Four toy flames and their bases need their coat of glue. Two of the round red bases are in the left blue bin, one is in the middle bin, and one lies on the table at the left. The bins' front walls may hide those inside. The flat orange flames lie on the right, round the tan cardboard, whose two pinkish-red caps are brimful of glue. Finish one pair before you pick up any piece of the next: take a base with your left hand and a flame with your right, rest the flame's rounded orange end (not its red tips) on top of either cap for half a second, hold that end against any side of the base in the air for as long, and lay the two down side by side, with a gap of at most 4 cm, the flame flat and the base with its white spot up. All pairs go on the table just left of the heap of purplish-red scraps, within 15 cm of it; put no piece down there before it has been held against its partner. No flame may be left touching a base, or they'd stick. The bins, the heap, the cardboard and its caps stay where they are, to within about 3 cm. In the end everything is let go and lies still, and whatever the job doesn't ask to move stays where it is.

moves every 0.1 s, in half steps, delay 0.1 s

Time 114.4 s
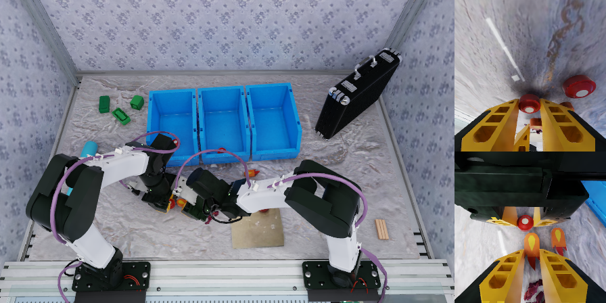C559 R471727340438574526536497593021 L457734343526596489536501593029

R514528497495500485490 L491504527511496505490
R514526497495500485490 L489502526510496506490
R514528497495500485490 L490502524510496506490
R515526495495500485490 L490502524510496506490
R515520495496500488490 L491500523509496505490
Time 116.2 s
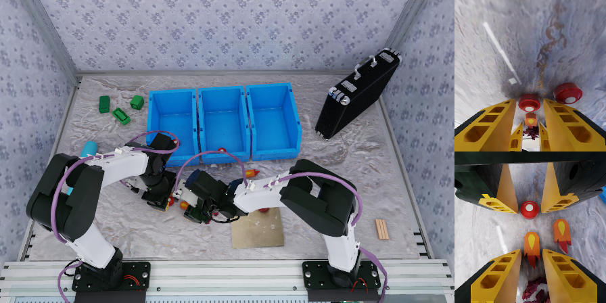C559 R473730339444579525536496593032 L456734347524597494534497594038

R497498501
R496496500
R495496501
R497486501 L502486501
R500474500 L502472504
R505452499 L505442510500506500500
R511426497 L507416516502512501500
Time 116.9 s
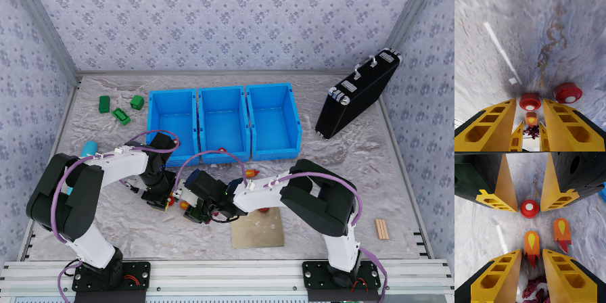C559 R473730339446580524536496593032 L456733347523597493534498594038

R520404505501496505500 L507396519502526501500
R528392512505496508500 L505388515501540503500
R543408522504492505500 L501400517497552505500
R559430527503488502500 L496414521495558509500
R572454532503482499500 L490440536494562510500
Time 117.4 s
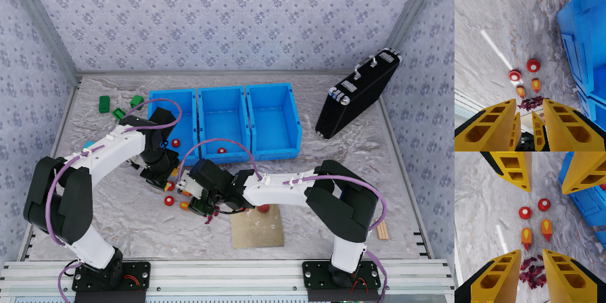C559 R479717343445580526536494593032 L460711356525597495551491585038

R579466532503478499500 L484466549492562514500
R560480513500480500500 L481490531492548514500
R561490507500478500500 L483498539493548512500
R562494505500474500500 L486500550495550511500
R556492501500476500500 L489500557498544508500
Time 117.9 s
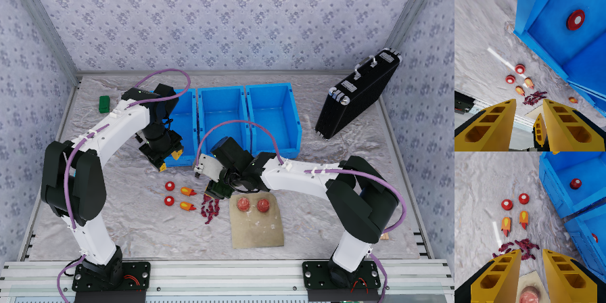C559 R490714351445580524530492595032 L460706367519597488573494568038

R563488513502478501500 L486504564499546509500
R562486510502476501500 L485504563498550511500
R555488503501476503500 L489504557499544509500
R561488507501478503500 L487508560500546507500
R563488508501474503500 L486506562500550507500
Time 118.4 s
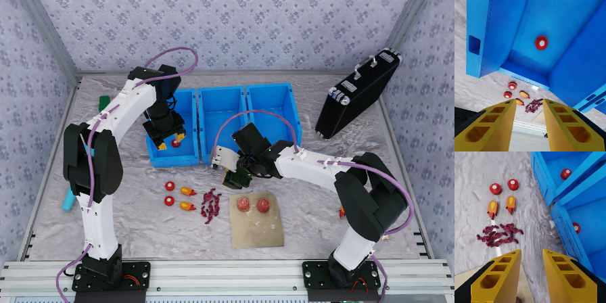C559 R501713359446581522523490597032 L460706381515598487587493548038

R553486502501476503500 L489506557503544507500
R559488508502476504500 L487516555505546508500
R558486512504474505500 L488522551504552509500
R544484506503478507500 L490520543502542508500
R541492509503480507500 L490536536499538509500
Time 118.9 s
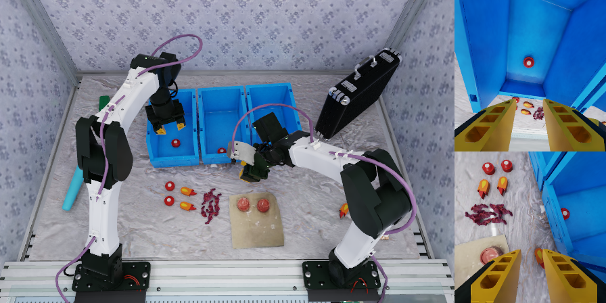C559 R515715365446582519516488598032 L459706394512599490596490525038

R531498507503478507500 L489544522495534509500
R529502506500480507500 L493546524495530509500
R525512506499484506500 L494548517493522507500
R514518497497486505500 L493546512493516507500
R505518491496486507500 L492542505493512507500
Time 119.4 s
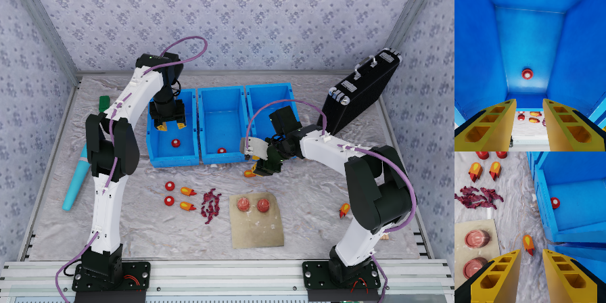C559 R521716369445582517510485598032 L459713396509599486599493512038

R504514490496488507500 L494538506494510506500
R505512491496490507500 L494536506496508507500
R501510491496492507500 L496532507496506507500
R499510490496494510500 L496534507497506505500
R499512490496494510500 L496536507497506505500
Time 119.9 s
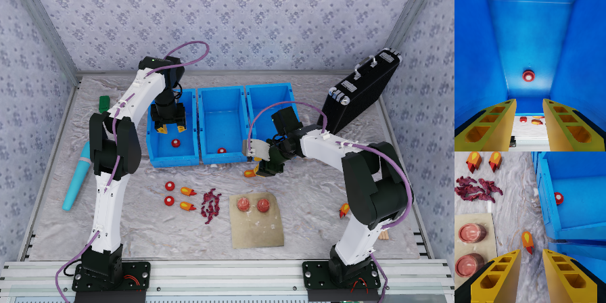C559 R523718369445582516506486599032 L458716396507598484599494510038

R501516491496494510500 L496538507500504504500
R501516491496494507500 L498538508500504504500
R498514487496496507500 L496536507500504504500
R497510486496496507500 L496526510
R496508488498496508500 L496526510
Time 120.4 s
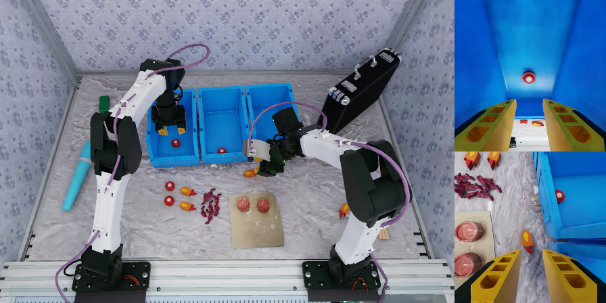C559 R523719370445582515506486599032 L458718396507598483599494510038

R497508486498496508500 L498524508
R497508486496496507500 L496524507
R498506487496496507500 L497524505
R499502495499498506500 L498520503
R500502496 L499512502
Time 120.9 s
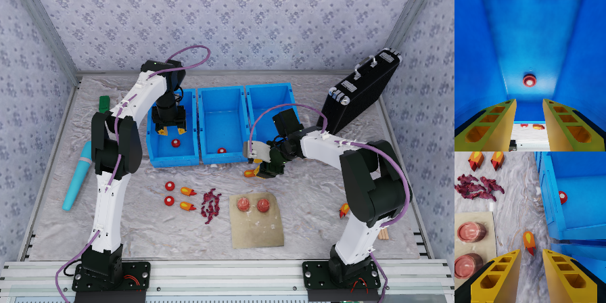C559 R523720369442581514505487599032 L458720397505598483600496508038

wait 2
L501496498
L501496498
L501496498
L501496498
L501496498
L501496498
L501496498
L501496498
R496512502 L503514499500500500512
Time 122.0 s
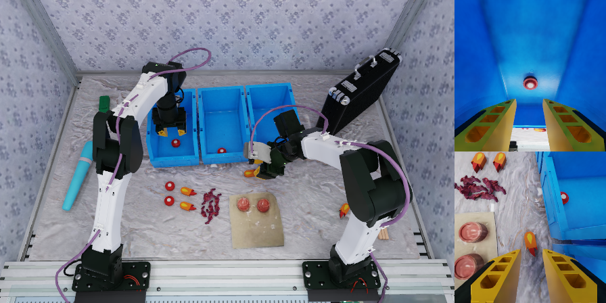C559 R523720368441580513505487599032 L457721397505598483600497508038

R492524502 L503532499500500500512
R492526502 L502530501501500498507
R493532500 L504530505
R495528501498504499500 L505526510505500499500
R495526501 L505526510
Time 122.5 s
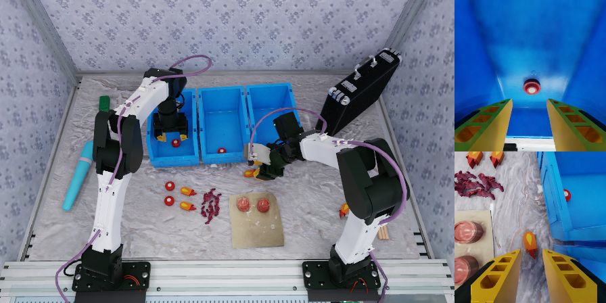C559 R523724369441580514505486599032 L457728395504598481600497508049

R495524501 L505522510
R495522501498506499500 L505522508
R495520501497506498500 L503518507
R496520500497506498500 L504520505
R494522499497506498500 L503518507
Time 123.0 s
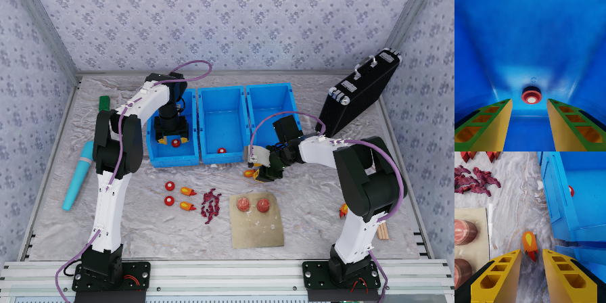C559 R522726369441579515506486599032 L457731396505598482600497508049

R494524499497506498500 L504520505
R495520497497504498500 L502516504
R496514500498504496500 L502512504
R496510500 L502510504
R497510498498504496500 L502508504
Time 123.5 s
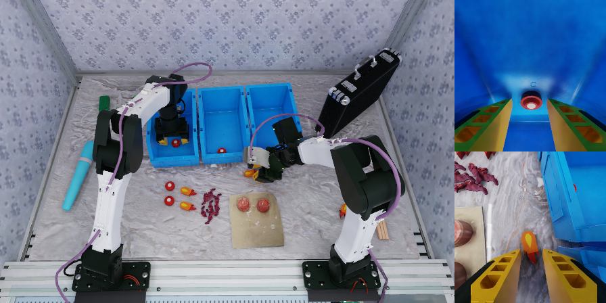C559 R522728369441579515507486599032 L457733396505598483600496508049

R497510498498504496500 L503508502
R497510498498504496500 L503508502
R498510499498504496500 L502508501
R501508498 L499508502
R503506499 L500506500
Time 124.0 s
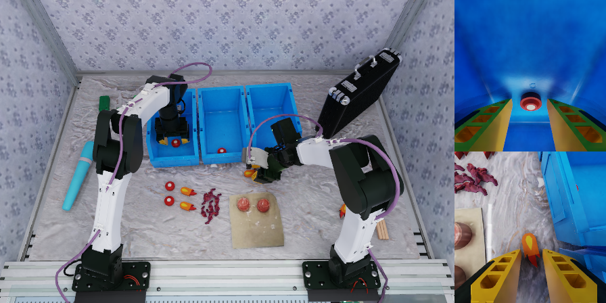C559 R522729369442580515508487599032 L457733397505598483600496508049

hold
hold
hold
hold
hold
R500500500500498500468 L499498502501500498460
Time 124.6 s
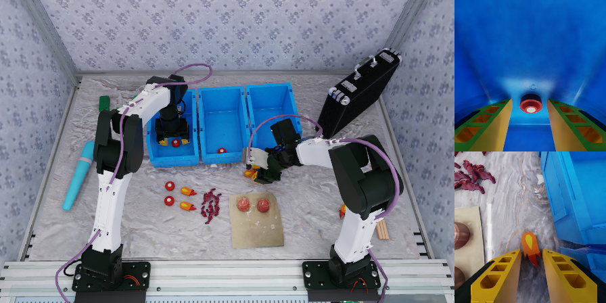C559 R522729369442580516509487599032 L457734396505598483600497508049

R500500500500498500468 L499498502501500498460
R500500500500498500477 L502498501501500498470
R500500500500498500477 L503498499500500500472
R500500500500498500477 L501498498500500500472
L501498498500500500472
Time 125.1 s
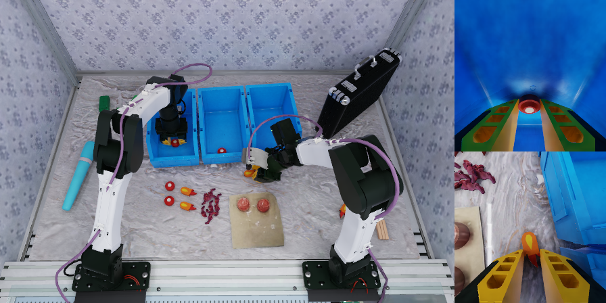C559 R522729369442580516508487599024 L457734397505598483600496508029

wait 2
R500486500 L501476503505500499490
R498474499 L502454508510500495490
R498446496498504499490 L507410516518500494490
R497420493498508496490 L510366525524500491490
R494402480499518490490 L515338521521500492490
R495412485500518493490 L511356513518498494490
R498420473496526488490 L508368491507498497490
R503442457490536482490 L504404444493490500490
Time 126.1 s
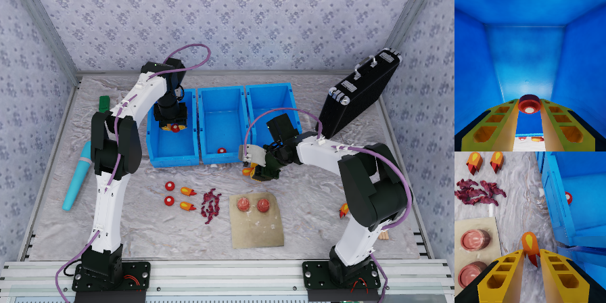C559 R520720365446583516512488599023 L459717402508599494599493507029

R501446437489544477490 L506420417488484500490
R502450447493538481490 L506440417487484499490
R510464450492540483490 L509448409488480500490
R518480448488542481490 L510454410492474498490
R517484438489544479490 L510462396489468498490
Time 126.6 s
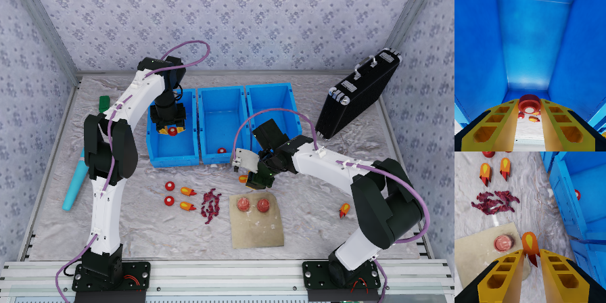C559 R517714355460590518527493596023 L458712389506599485598497518029

R515484448492534486490 L513462428498474496490
R519488458492536486490 L514462438503472495490
R520494463492536486490 L516470432504468493490
R517498457491538485490 L514474415502464492490
R515494464493530489490 L519470439505472491490
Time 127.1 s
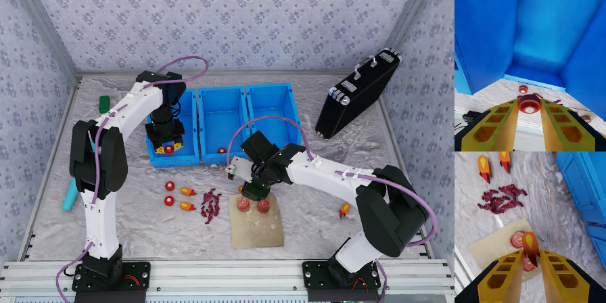C559 R514715346470594517539496592023 L457711372504598479594503534029

R518500474495528490490 L517474442507470488490
R521506480496526491490 L511486439507466488490
R520514479496524491490 L504496416505462489490
R518510483498518492490 L512488442507470488490
R515508491501514494490 L511492448509470489490
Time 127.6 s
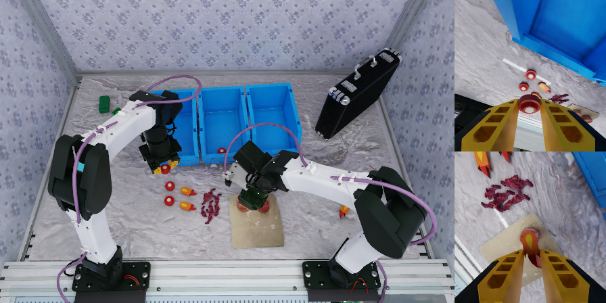C559 R515717341476596515548498587023 L456712358508598480586504551029

R515508495503512495490 L506502448507468488490
R515512495501510494490 L497514428505464489490
R513508498502508497490 L502502447505472489490
R508506502504508498490 L506502452507472488490
R508510502504508498490 L507504455507474488490
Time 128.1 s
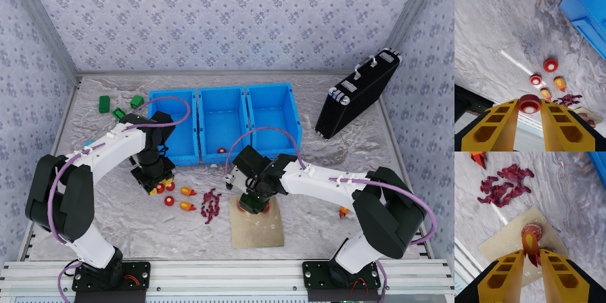C559 R516719339478597514550499587023 L453716347512598483576503565029

R506510506505508499490 L501510444505476489490
R503508507505506499490 L504502458506480490490
R503508507507506500490 L509500470507484488490
R503510507506506501490 L509500473506486490490
R505510508505506499490 L508500475505488489490
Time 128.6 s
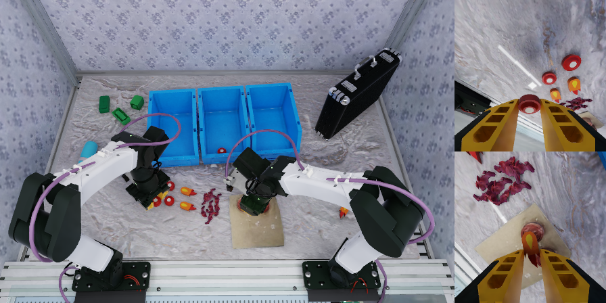C559 R516721339479597514550499586023 L450720338514598485567502574029

R505510503504506500490 L510494483504492490490
R506510501506506501490 L514490492504496490490
R509510496506506501490 L516488496504498490490
R510510495505506499490 L515488495504498490490
R515510491504506498490 L515488495502498492490
